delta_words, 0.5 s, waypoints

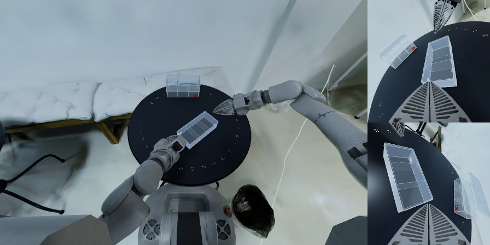R 177 598 517, -67 68 28, -22 -55 80, 0. L -21 602 353, 26 59 76, 66 46 -59, 0. Base. Head 0 54. Camera 685, 1 80 59, 100 -1 0

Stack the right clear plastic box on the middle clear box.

R down 4 away 3 ccw 1 L left 1 down 3 near 3 B500500501 E500500
